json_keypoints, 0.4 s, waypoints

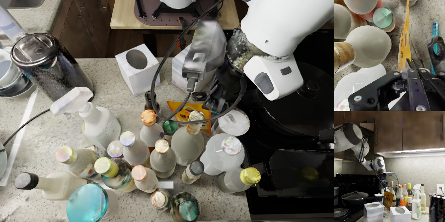R 721 47 193, 3 -22 -97, -96 26 -9, 0. Camera 936 -54 592, -45 0 -90, 0 100 0
{"arm": {"points": [717.7, 73.5, 309.4, 730.5, 43.9, 193.4, 711.2, 49.2, 191.6]}}

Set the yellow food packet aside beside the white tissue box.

{"arm": {"points": [659.7, -48.3, 322.8, 651.9, -61.0, 203.3, 633.6, -52.8, 205.3]}}
